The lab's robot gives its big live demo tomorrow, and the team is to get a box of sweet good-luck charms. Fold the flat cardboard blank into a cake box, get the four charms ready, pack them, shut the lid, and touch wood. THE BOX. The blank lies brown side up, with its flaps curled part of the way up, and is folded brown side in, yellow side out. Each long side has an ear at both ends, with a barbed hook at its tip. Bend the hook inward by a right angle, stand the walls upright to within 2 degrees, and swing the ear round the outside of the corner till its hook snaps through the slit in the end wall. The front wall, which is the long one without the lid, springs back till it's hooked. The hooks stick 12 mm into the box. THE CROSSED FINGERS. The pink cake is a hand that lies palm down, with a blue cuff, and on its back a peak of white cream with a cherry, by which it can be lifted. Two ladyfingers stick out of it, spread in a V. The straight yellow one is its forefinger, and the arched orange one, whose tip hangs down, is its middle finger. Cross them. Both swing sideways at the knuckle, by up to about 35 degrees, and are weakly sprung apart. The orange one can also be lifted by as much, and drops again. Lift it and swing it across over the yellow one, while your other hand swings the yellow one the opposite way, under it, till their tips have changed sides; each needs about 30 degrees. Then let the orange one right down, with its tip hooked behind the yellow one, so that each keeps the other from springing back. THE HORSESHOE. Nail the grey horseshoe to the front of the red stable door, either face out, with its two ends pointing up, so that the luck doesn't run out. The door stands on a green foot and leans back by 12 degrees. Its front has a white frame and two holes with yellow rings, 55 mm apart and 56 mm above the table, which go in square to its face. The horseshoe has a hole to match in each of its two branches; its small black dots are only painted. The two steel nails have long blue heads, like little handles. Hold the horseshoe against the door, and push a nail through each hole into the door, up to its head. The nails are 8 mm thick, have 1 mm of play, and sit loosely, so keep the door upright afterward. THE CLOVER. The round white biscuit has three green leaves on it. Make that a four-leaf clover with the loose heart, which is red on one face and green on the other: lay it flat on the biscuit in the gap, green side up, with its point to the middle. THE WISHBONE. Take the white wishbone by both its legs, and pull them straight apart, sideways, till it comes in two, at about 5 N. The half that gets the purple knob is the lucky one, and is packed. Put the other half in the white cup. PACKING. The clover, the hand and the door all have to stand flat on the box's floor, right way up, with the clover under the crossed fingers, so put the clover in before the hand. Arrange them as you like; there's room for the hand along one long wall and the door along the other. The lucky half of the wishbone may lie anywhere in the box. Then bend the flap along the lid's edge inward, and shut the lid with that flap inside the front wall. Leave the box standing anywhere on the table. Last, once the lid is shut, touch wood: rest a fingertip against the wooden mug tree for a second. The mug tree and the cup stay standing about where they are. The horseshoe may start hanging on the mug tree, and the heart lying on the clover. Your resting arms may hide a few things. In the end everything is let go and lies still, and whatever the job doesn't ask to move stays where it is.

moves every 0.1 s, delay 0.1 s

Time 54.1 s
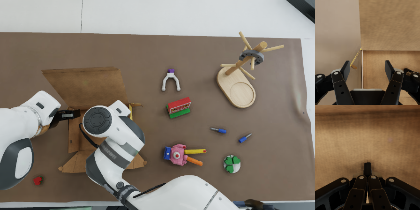C581 R451687253485599499599515503000e552591181 L418661265503597524600496506069e401555140

R499517503 L483496491502499504500
R499517503 L481496492502499503500
R499517503 L481496492501499503500
R499517503 L483496491501499503500
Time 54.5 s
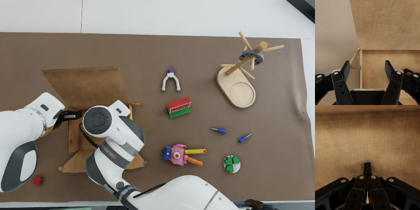C581 R451687253485599499599515503000e552591181 L418661265501597525600497506069e402555139

R499517503 L484496491501500503500
R499517503 L484496491501500503500
R499517503 L484496491501500503500
R499517503 L484496491501500503500
R499517503 L484496491501500503500
R499517503 L486496492
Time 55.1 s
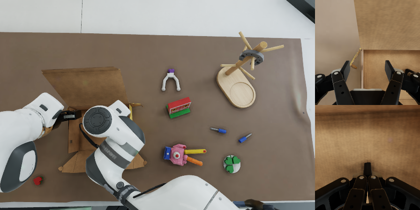C581 R451687253485599499599515503000e552591181 L417661265500597525600498507069e402555139

R499517503 L491497493
R499517503 L496498496
R499517503 L499499498
R499517503
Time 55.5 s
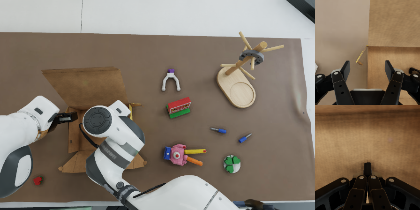C581 R451687253485599499599515503000e552591181 L414660263499597526600499508069e402555136

R499517503
R499517503
R499517503 L500507504
R499517503 L500513507500502500500
R499517503 L500513507
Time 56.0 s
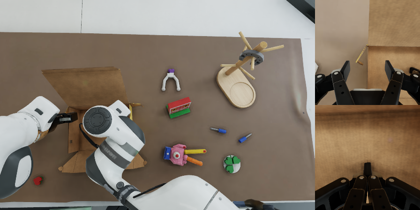C581 R451687253485599499599515503000e552591181 L414660263498597526600500507069e402555136

R499517503 L501517509
R499517503 L501519510
R499517503 L502520511
R499517503 L502518511
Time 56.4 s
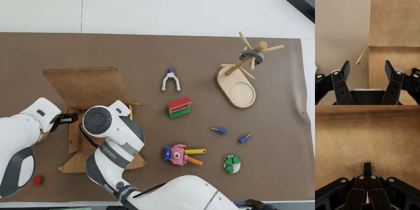C581 R451687253485599499599515503000e552591181 L414662263498596527600500507069e402555137

R499517503 L502517511
R499517503 L502516511
R499517503 L502516510
R499517503 L503516510
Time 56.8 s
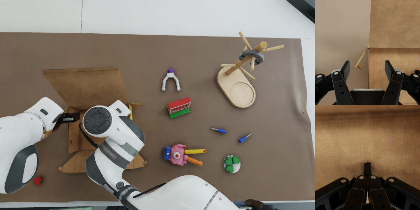C581 R451687253485599499599515503000e552591181 L414665264498596526600500506069e402555139

R499517503 L503515510
R499517503 L503513509
R499517503 L502510508
R499517503 L502508508
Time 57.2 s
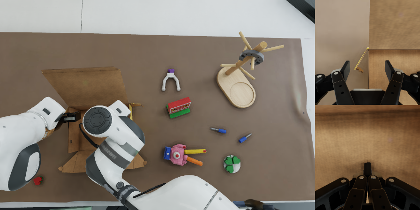C581 R451687253485599499599515503000e552591181 L414667264498596526600500505069e401555141

R499517503 L502507508
R499517503 L502507508
R499517503 L503507508
R499517503 L503507508
R499517503 L502507507
R499517503 L502505507
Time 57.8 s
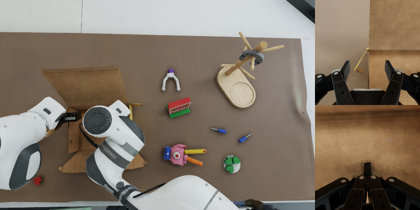C581 R451687253485599499599515503000e552591181 L414668265498596526600500505069e401555142

R499517503 L502504507
R499517503 L502504507
R499517503 L502504507
R499517503 L502504507
R499517503 L502504507
R499517503 L502504507
R499517503 L502503506
R499517503 L502502506
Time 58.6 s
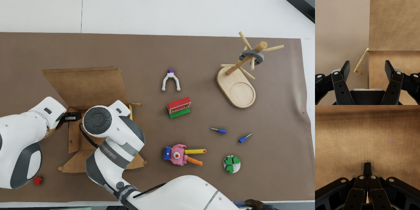C581 R451687253485599499599515503000e552591181 L414669265499597526600500505069e401556143

R499517503 L502501504
R499517503 L501500503
R499517503 L501499502
R499517503 L501498501
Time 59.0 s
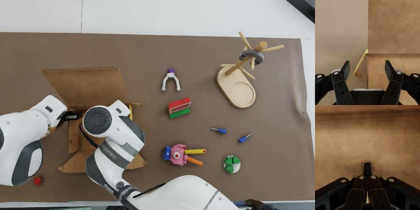C581 R451687253485599499599515503000e552591181 L414670266499597526600500505069e401556144

R499517503 L501498501
R499517503 L501498501
R499517503
R499517503
R499517503
R499517503 L500500500500500500460
R499517503 L500500500500500500460
R499517503 L500500500499500500460
R499517503 L500500500499500500460
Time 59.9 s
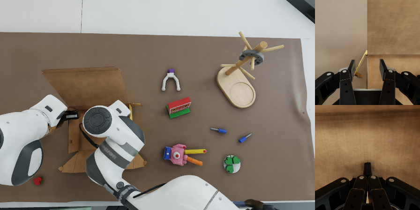C581 R451687253485599499599515503000e552591181 L414669266499597526600500505042e401556144

R499517503 L501501499499500500466
R499517503 L501501499499500500473
R499517503 L503501499499500500490
R500517502 L503501499499500500493
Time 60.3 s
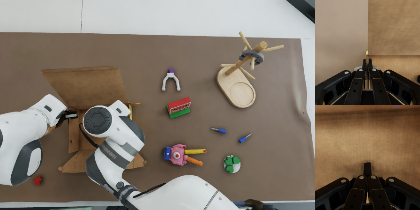C581 R451687253485599500599515503000e552591181 L414669267499596526600500505006e401556144

R500517502 L503501499499500500493
R500517502 L503501499499500500493
R500517502 L503501499
R500517502 L503501499
R500517502 L503501499
R500517502 L503501499
R500517502 L503501499
R500517502 L503501499
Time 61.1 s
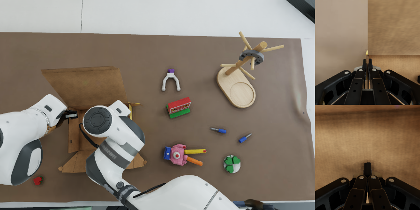C581 R451687253485599500599515503000e552591181 L414669267498597526600500505006e401556144

R500517502 L503501499
R500517502 L503501499
R500517502 L503501499
R500517502 L503501499
R500517502 L503501499
R500517502 L503501499
R504503503 L503501499
R508488503 L503501499
R512474503 L502501499
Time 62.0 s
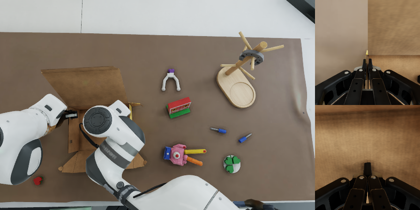C581 R451687253485599500599515503000e552591181 L414669267498597526600500505006e401556145

R516459502
R518447499 L496501499
R519442496 L494500499
R520440495 L494500499
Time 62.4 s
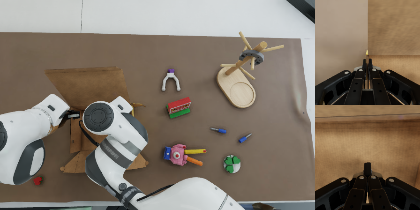C581 R454679255484599500599516503000e555587180 L416669266499597525600500505006e401556145

R521442495 L494500499
R526441497499501502500 L494500499
R530439500499501505500 L494500499
R536441502499502507500 L494500499
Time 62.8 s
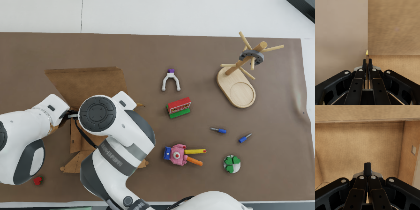C581 R459662256483598501598517503000e560580177 L416669266499597525600500505006e401556145

R540443502498502508500 L494500499
R541462502499503509500 L494500499
R539480502499503509500 L496500499
R535506501500502509500 L497500499
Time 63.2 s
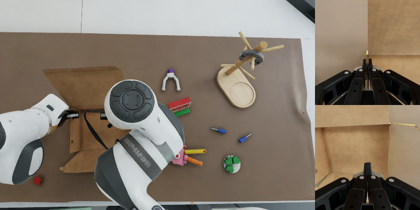C581 R470647259473596500596527500000e569571173 L415669267499597525600500506006e401556145

R531524501500502509500 L498500499
R525531500500502507500 L498500499
R523534499500502507500 L498500499
R520534499500502507500 L498500499
